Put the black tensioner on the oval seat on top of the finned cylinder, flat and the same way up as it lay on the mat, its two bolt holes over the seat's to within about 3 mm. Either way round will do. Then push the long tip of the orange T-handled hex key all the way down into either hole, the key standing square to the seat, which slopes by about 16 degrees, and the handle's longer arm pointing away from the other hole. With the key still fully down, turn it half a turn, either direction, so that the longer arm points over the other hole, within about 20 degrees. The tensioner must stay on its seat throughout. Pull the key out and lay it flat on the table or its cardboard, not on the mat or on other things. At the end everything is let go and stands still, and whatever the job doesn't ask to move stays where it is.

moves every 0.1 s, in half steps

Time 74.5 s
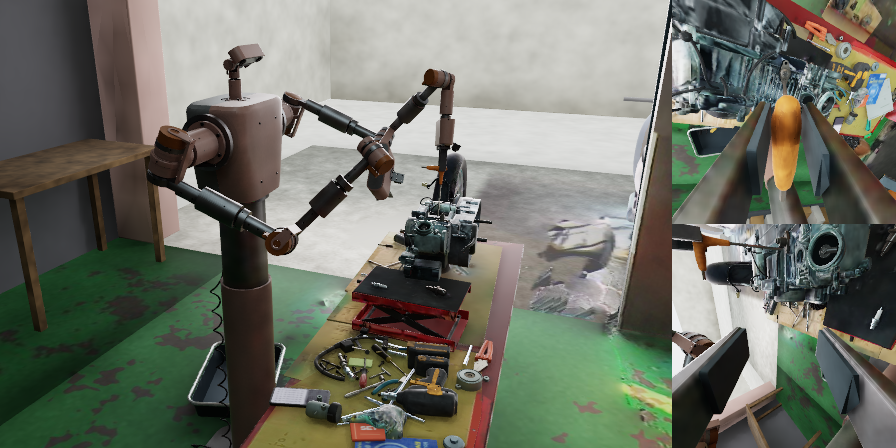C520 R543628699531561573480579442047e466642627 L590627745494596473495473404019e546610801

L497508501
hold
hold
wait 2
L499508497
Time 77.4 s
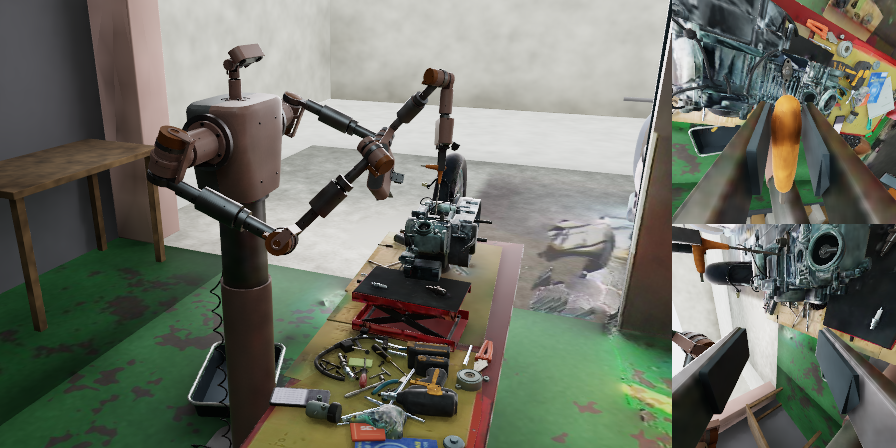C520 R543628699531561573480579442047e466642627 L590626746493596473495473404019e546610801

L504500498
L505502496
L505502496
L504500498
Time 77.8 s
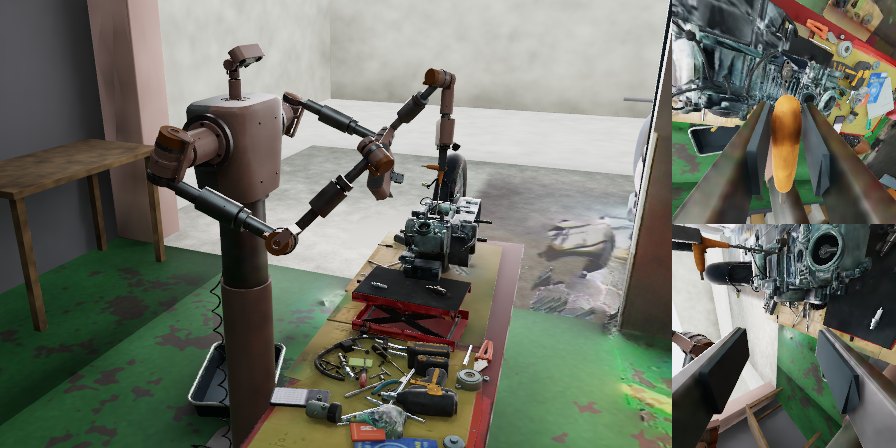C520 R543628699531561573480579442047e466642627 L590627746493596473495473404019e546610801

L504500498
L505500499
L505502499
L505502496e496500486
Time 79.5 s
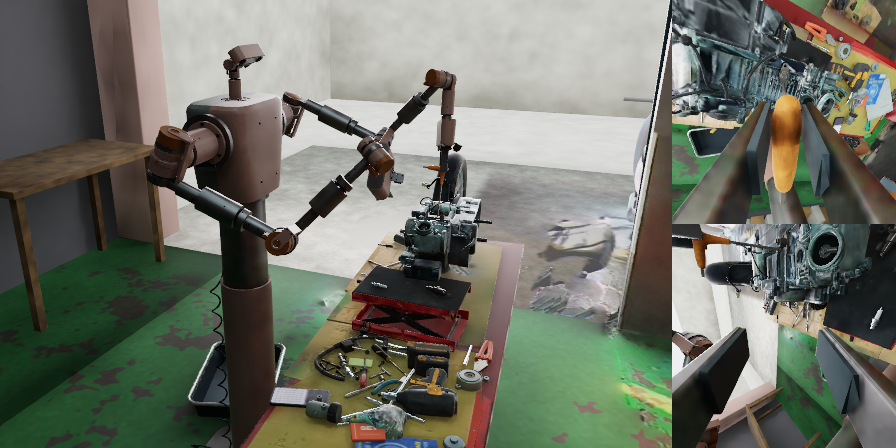C520 R543628699531561573480579442047e466642627 L591627744494596473495472404019e546610799

L497508498
L498508499
hold
hold
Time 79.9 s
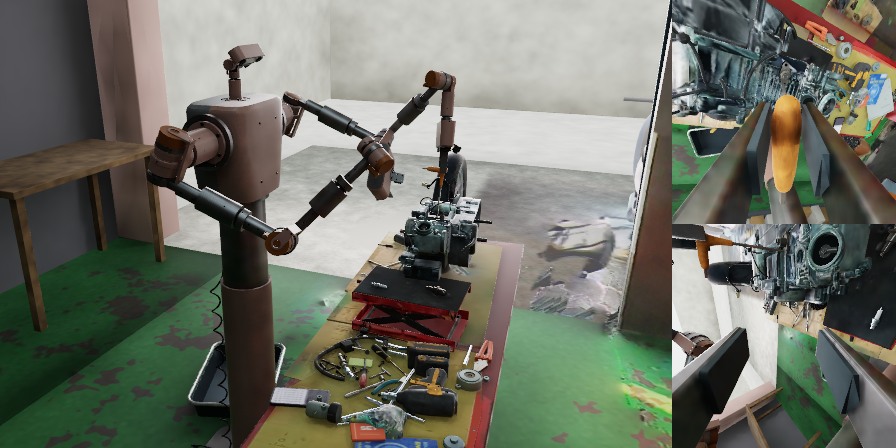C520 R543628699531561573480579442047e466642627 L591628744494596473495473404019e546611799

hold
hold
L501500498
L499502497
hold
hold
hold
hold
L501500498
L502500497
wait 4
L500502500
L501504498
L499506497
L498506499
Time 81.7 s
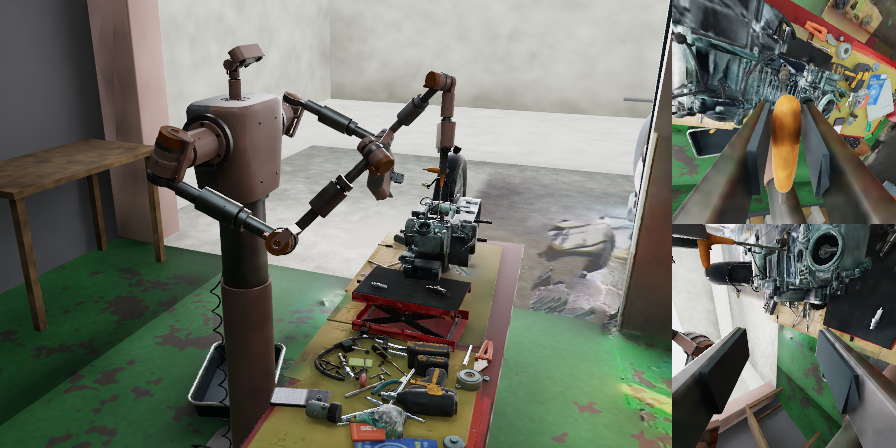C520 R543628699531561573480579442047e466642627 L591629744494596473495473404019e545611799

L500504500
L499506497
L499506497
L499508497
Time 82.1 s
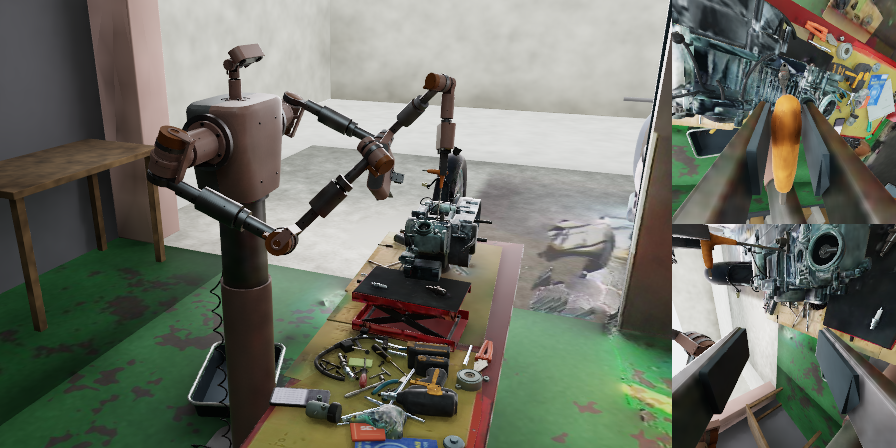C520 R543628699531561573480579442047e466642627 L591630743494596473495473404019e545612799

L501506498
L501506498
L498504499
L498504499
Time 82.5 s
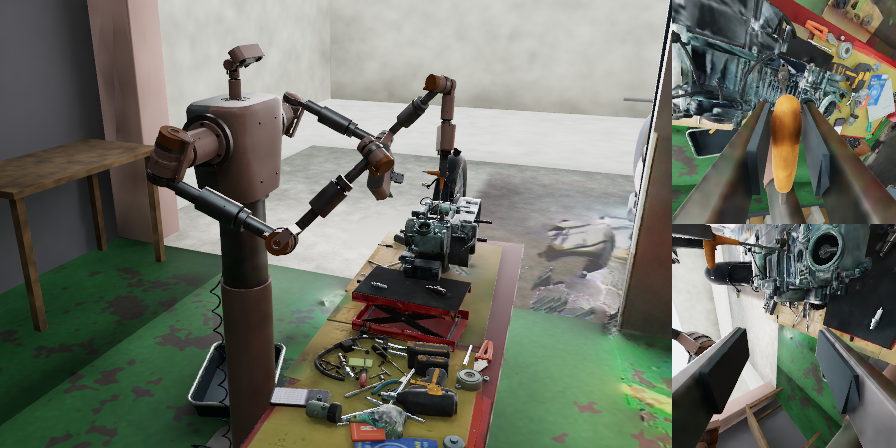C520 R543628699531561573480579442047e466642627 L591631743494596473495473404019e545612799

hold
hold
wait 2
L499508497
L501516494
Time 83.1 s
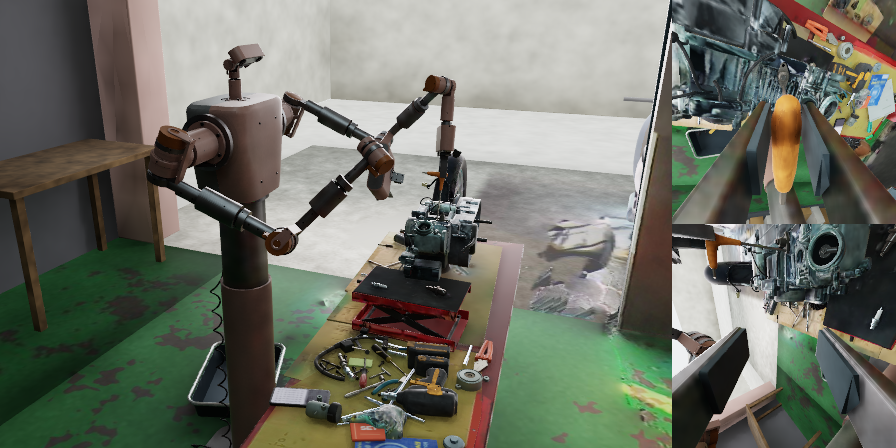C520 R543628699531561573480579442047e466642627 L591632743494596473496473404019e545613799

L500516493
L499508497
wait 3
L501494503
L500490504
L500486504
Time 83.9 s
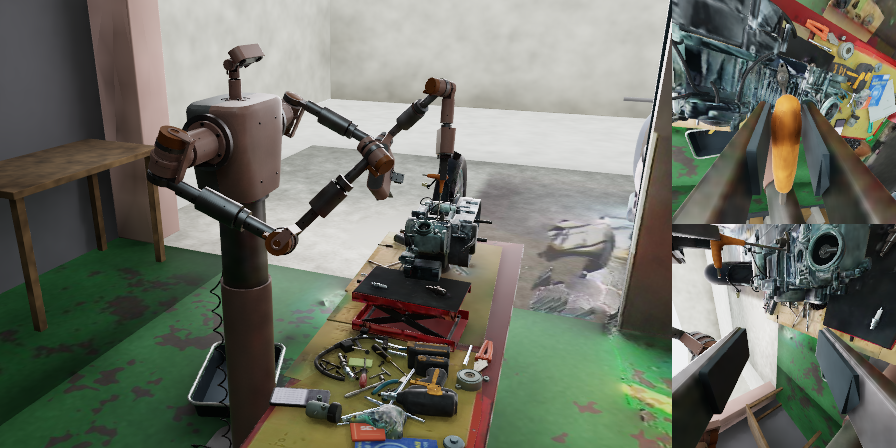C520 R543628699531561573480579442047e466642627 L591633742494596473496473404019e545614799

L501486505
L501486505
L500486504
L501486503
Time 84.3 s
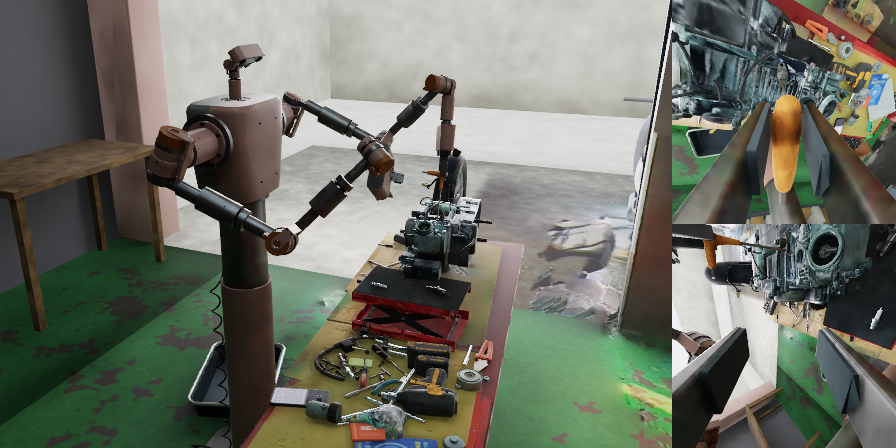C520 R543628699531561573480579442047e466642627 L591631743494596473495473404019e545612799

L502486504
L501484505
L500484504
L501490503
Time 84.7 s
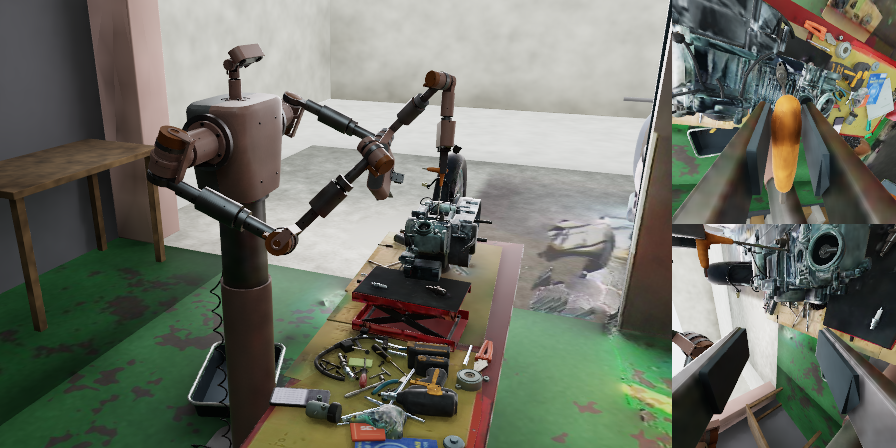C520 R543628699531561573480579442047e466642627 L591628743494596473495473404019e545610799

L502496501
hold
hold
hold
L497476501
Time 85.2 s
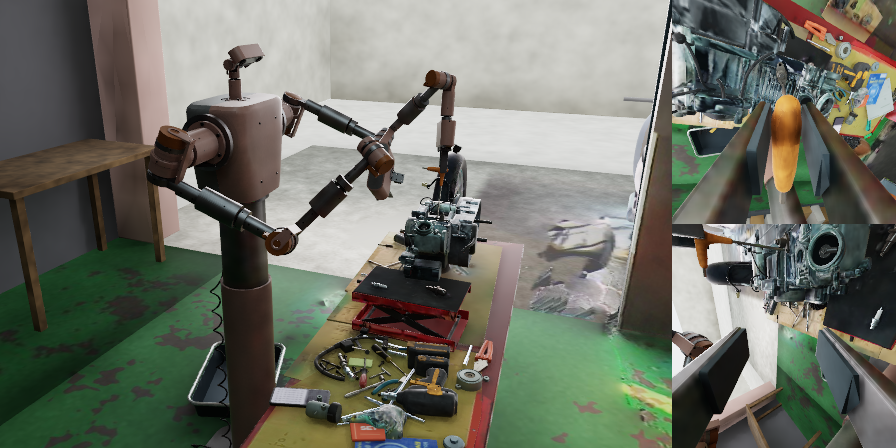C520 R543628699531561573480579442047e466642627 L591627743493596473495473404019e545610798

L495452501
L464448463491508499490
L433458424481514501490
L411486398477518500490
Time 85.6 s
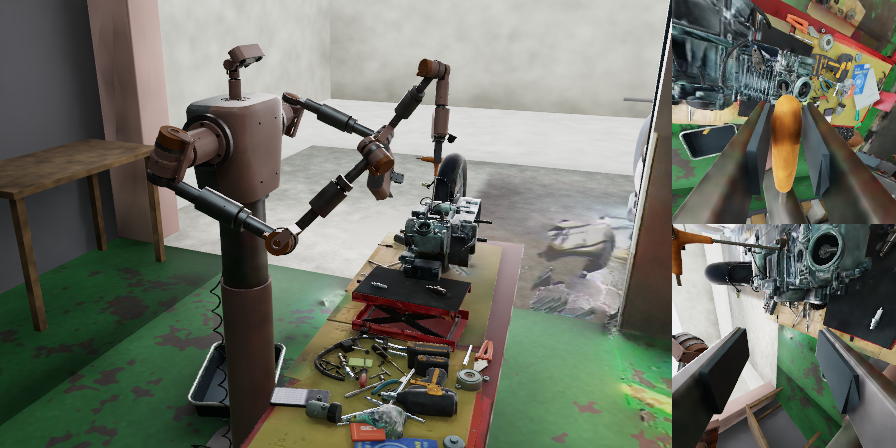C520 R543628699531561573480579442047e466642627 L585618737493594468491467406019e545607794

L402510393474520501490
L404538398475520499490
L412558405477518500490
L424564419481514501490e469580505
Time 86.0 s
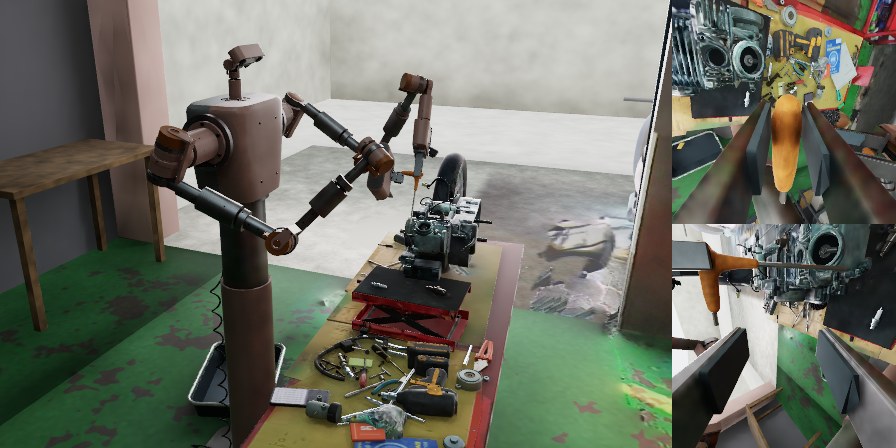C520 R543628699531561573480579442047e466642627 L566624717487587453479451415019e537622785

L435562433484510500490e478568522
L452552451489508498490
L462540457491506499490
L477518464496504500490e502508513
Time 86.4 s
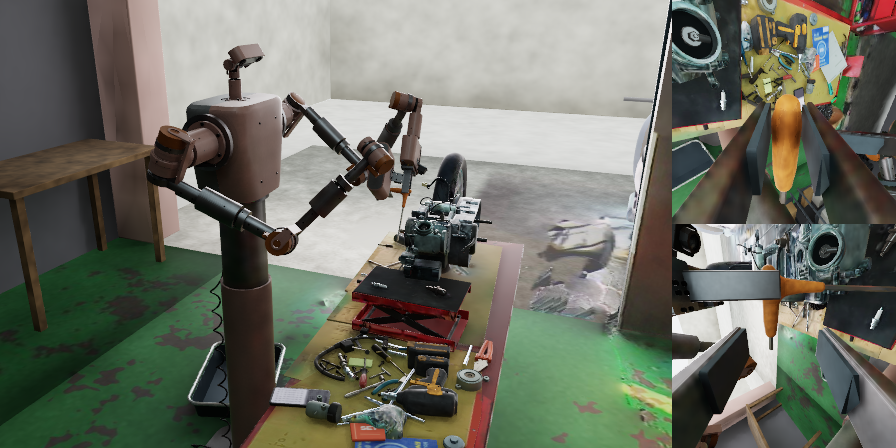C520 R543628699531561573480579442047e466642627 L554635704484582446474443422019e533634787

L485502470e517486519
L495500488
hold
hold
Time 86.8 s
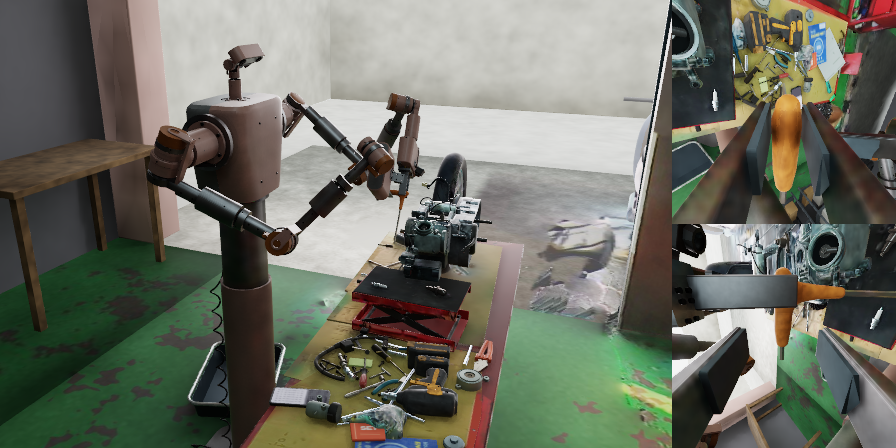C520 R543628699531561573480579442047e466642628 L553635701484582446473443422019e534632789

hold
R505512515501498503500
R508524530502494508500
R507528536504492509491 Le515490522
R508526535502494508491 Le518486529
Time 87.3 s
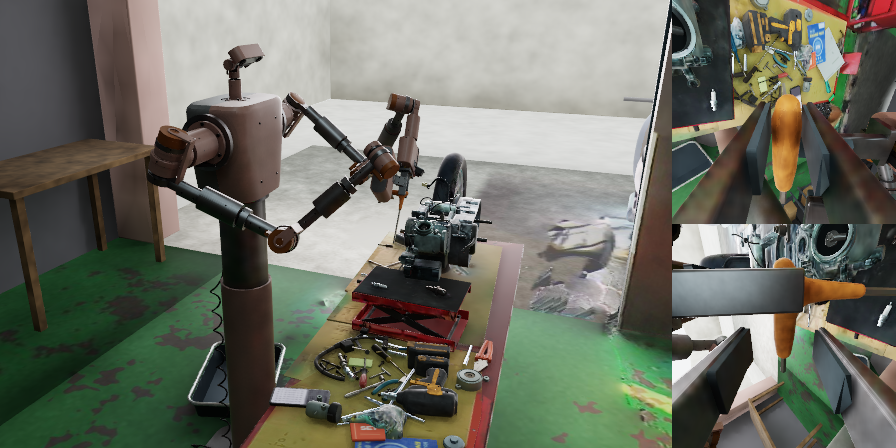C520 R544631703526561575479580443042e467641630 L552635700483582445474443422019e535632790

R507520527501498505490 L502500504
R506516522501498503492
R503508511500500500473
R501504503500500500475 Le511490518
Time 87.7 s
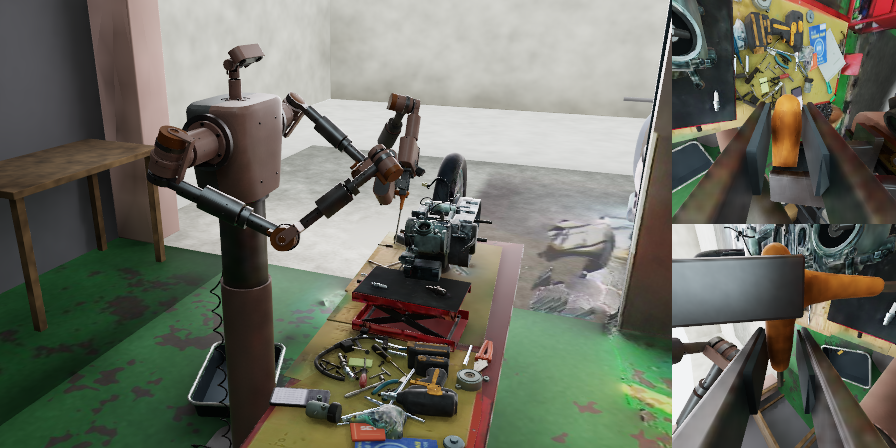C520 R545635707524561575478579443018e467641632 L553635701484582446474443422019e536631792

R500500500501500498490 Le510492515
R500500500500500500491
R502498501500500500491
L500500500500500500522
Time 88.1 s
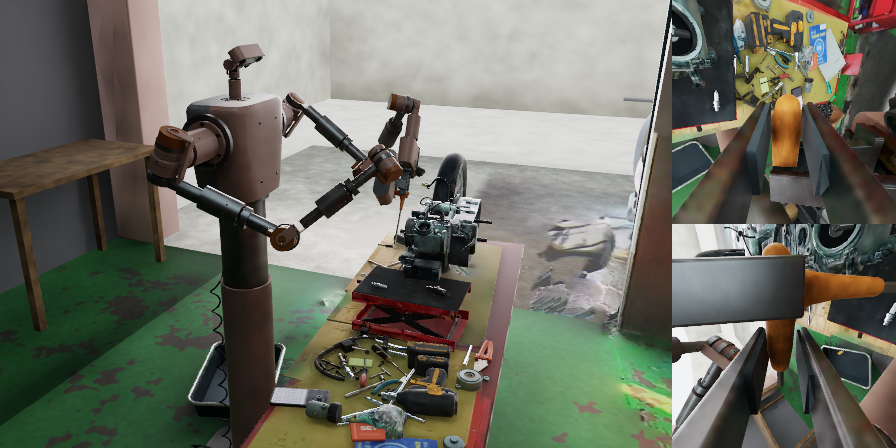C520 R545635708524561575478579443018e467641632 L553635701484582446474444422024e537630793

L500500500500500500522
L500500500500500500510
hold
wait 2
R494522483 L504484509
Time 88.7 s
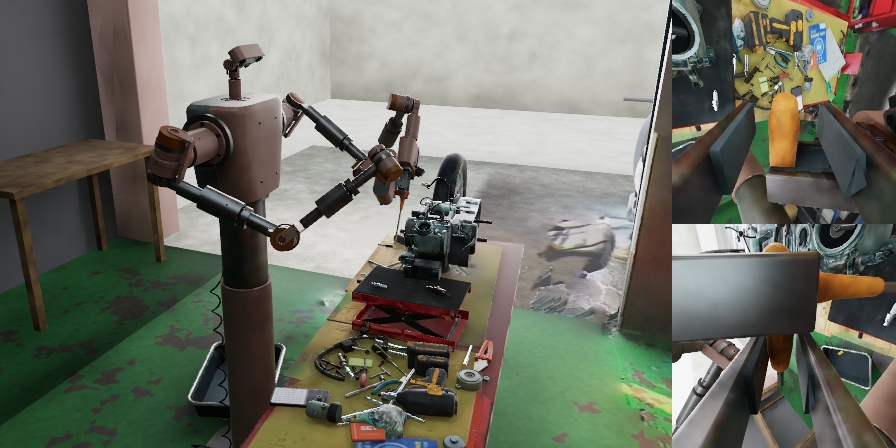C520 R545634708524561575478579443018e467641632 L553635701484582446473443422040e537630793

R488546465 L505470519
R480562435 L508462526
R474564413 L508462526
R474552416e457536443 L508470518e515476518
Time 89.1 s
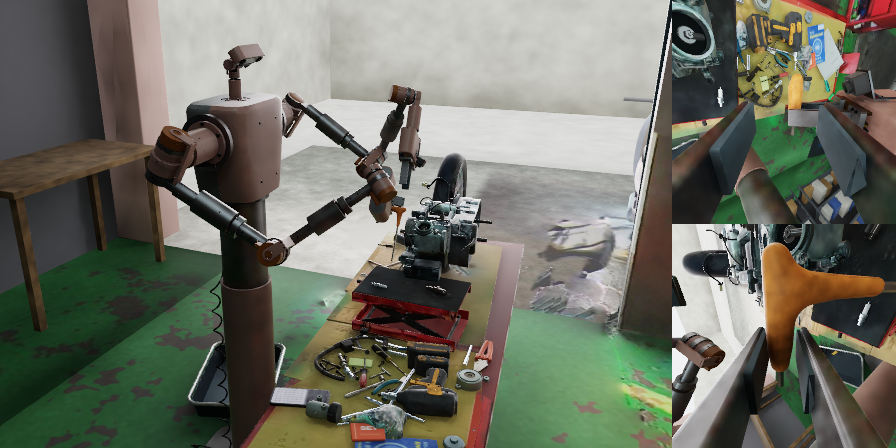C520 R541646695524561576479579443018e460649625 L554628705483582446474443422040e539626795

R479540428 L505478512e513480517
R486528448 L503490506
R490518464
R494508483
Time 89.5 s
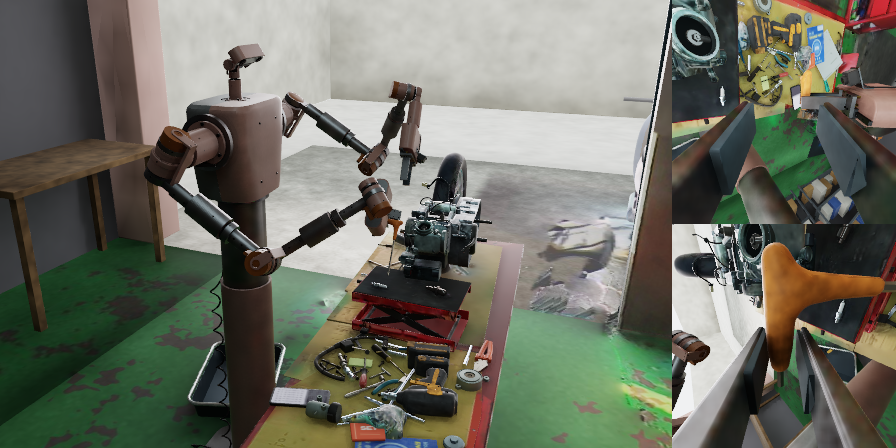C520 R538651685524561576478579443018e455653618 L555626707484582446474443422040e541624797

R499504495
hold
hold
L521510519504494500500
L541518537511490502500
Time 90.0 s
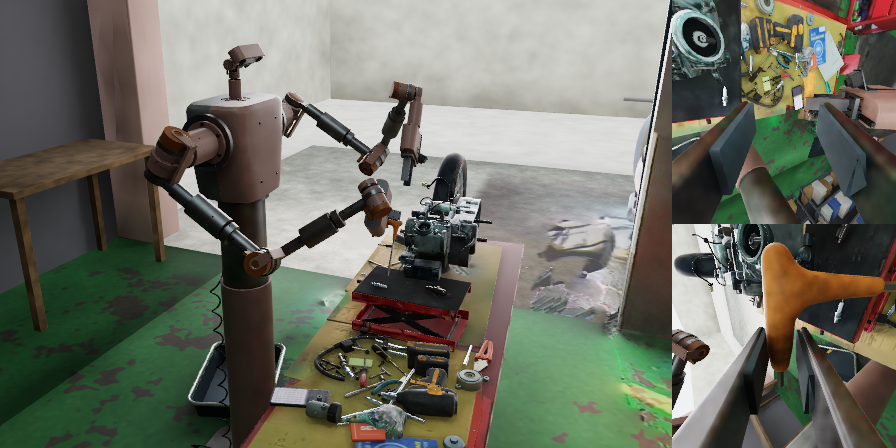C520 R538651685524561576478579443018e454653618 L556626708484583446474444421040e541624797

L566530561517484503500
L584536574523478504500
L593540583525476505500
L593540583523476504500e510482519
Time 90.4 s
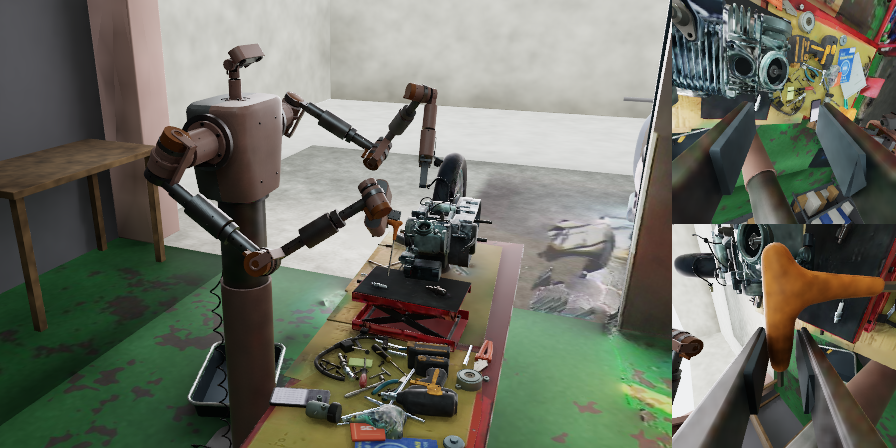C520 R538651685524561576478579443018e454653618 L574634724489590459489458410040e544619804

L589540581523478504500e507484511
L583538576523478504500
L567538560519482504500
L553540544514486504500
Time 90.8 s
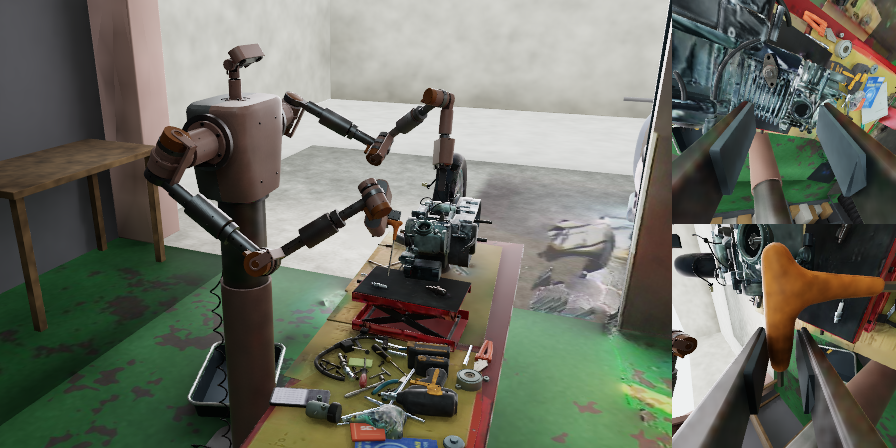C520 R538651685524561576478579443018e454653618 L589642737491595471503471404040e546616806

L527548518508492502500
L508554498e488534489
L501542491e487534486
L494536490
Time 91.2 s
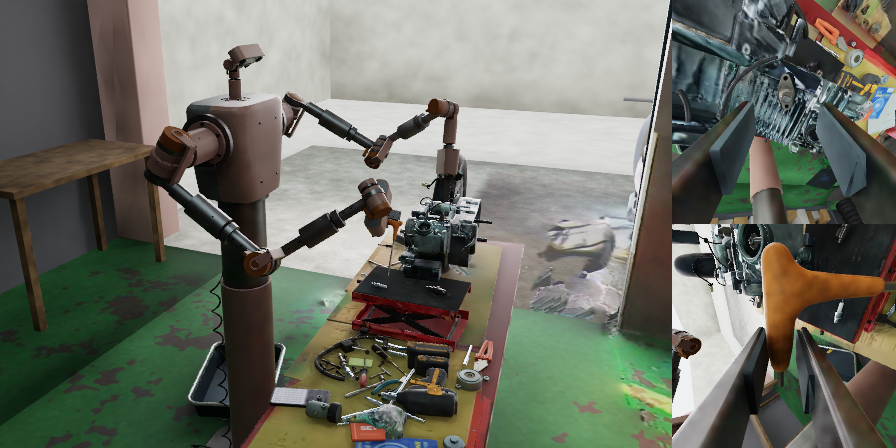C520 R538651685524561576478579443018e454653618 L592651738492596473506474404040e545619806

L497520494
L499508497
hold
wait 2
L497520494500496500500
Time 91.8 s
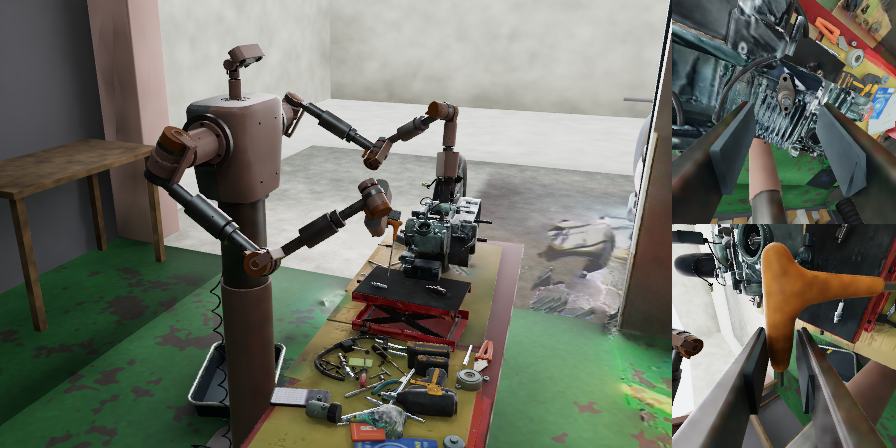C520 R538651685524561576478579443018e454653618 L592653738492596473507473404040e544620805

L495540488502492501500
L494544490501494503500
L494538490501496503500
L495528493
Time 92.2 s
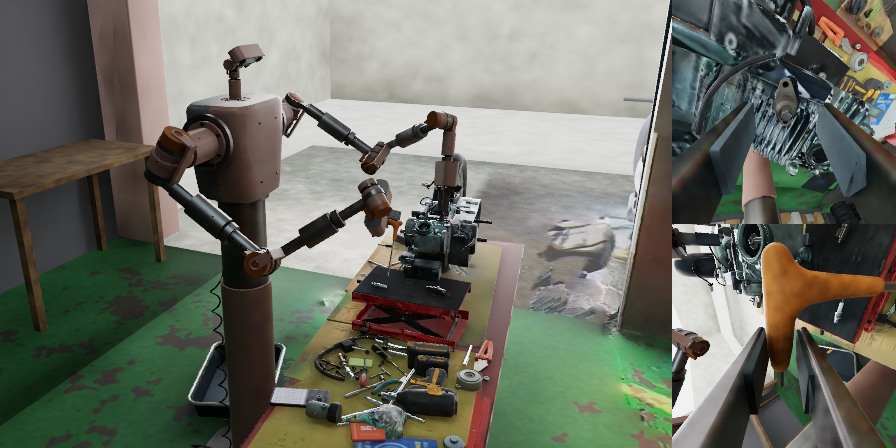C520 R538651685524561576478579443018e454653618 L591660735492596473510474404040e543624805

L497522494
L499512497
L499504497
L500502500
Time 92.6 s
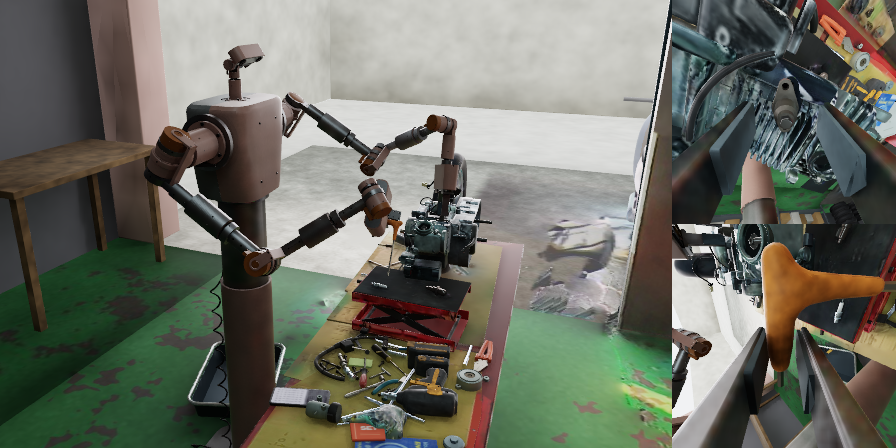C520 R538651685524561576478579443018e454653618 L591662735492596473511474404040e542626804

hold
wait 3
L501508498500498500486
L500518496500496500486
L499514497500498500478
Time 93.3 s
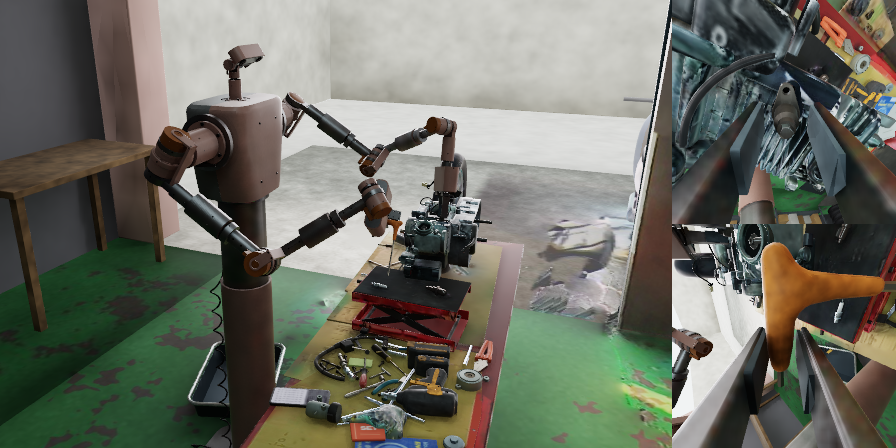C520 R538651685524561576478579443018e454653618 L591664734492596473512474404023e542627804

L498506499500500500481
L500500500500500500492
L500500500500500500495
L500500500500500500495
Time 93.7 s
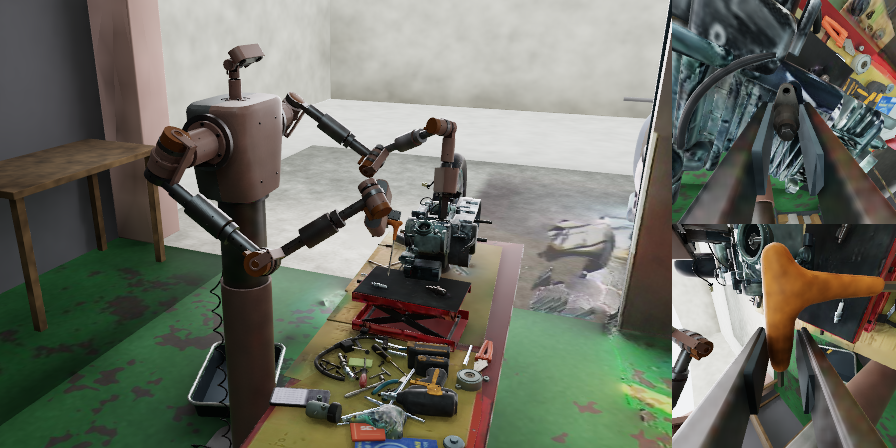C520 R538651685524561576478579443018e454653618 L591665734492596473512474404016e541627804

L500500500500500500494
L500500500500500500504
hold
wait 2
L502500501500504500500
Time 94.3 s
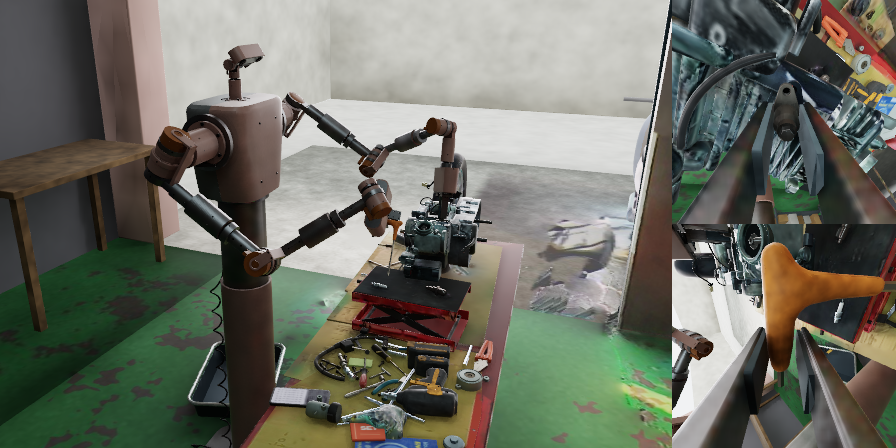C520 R538651685524561576478579443018e454653618 L591665734492596473512474404016e541627804

L503498502499510497500
L502498501499512497500
L502498501499514497500
L500500500499512497500
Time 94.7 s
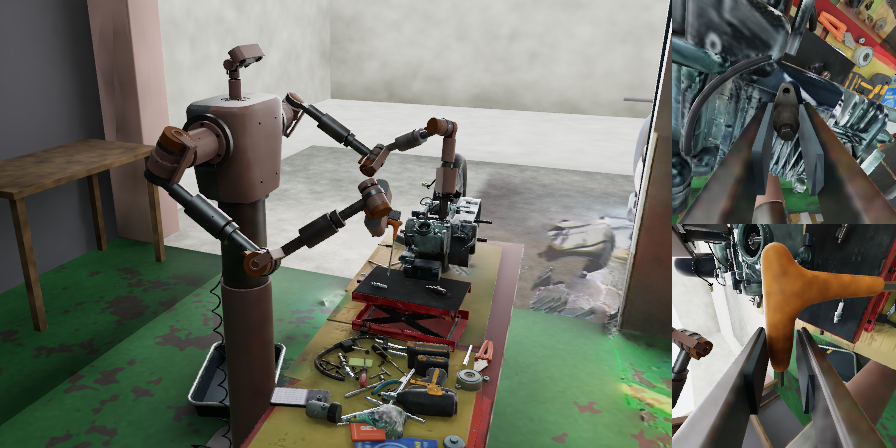C520 R538651685524561576478579443018e454653618 L591665734492596474503474404016e542626805

L500500500498512496500
L501498498499514495500
L501498498500512496500
L500498500499512497500
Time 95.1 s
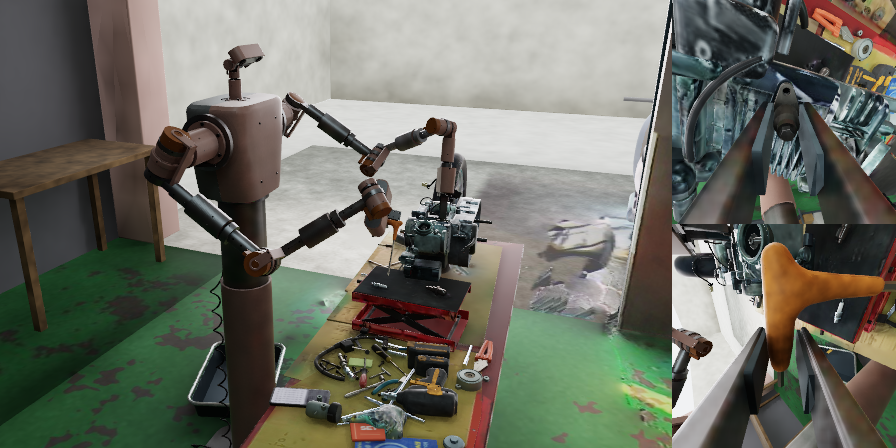C520 R538651685524561576478579443018e454653618 L591665734493596473494473404016e542626805

L500498500498514496500
L500500500499512497500
L500500500499512497500
L500500500498508499500
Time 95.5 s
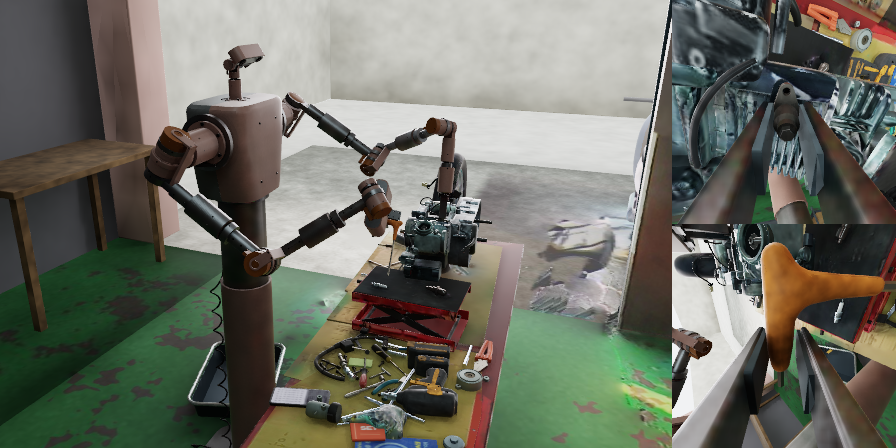C520 R538651685524561576478579443018e454653618 L591665733492596473485472405016e542626805

Le497506494
Le496506491
hold
hold
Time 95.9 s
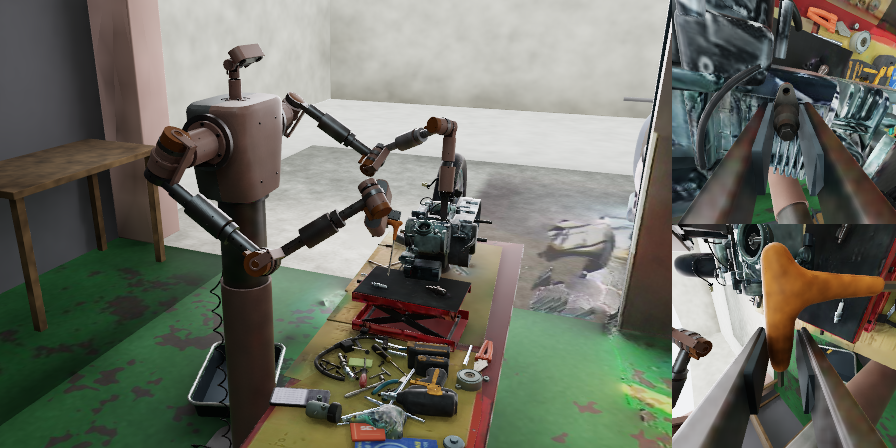C520 R538651685524561576478579443018e454653618 L592664734493596472485472405016e542626805

hold
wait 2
L496502500500498500500
L491506499502496501500
L494506499
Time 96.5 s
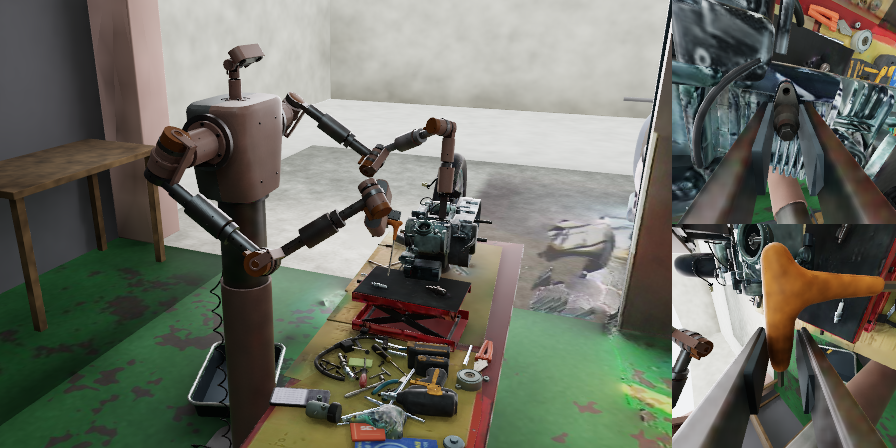C520 R538651685524561576478579443018e454653618 L591665734493596473486472405016e542627805

hold
hold
hold
L500498496
L502494492
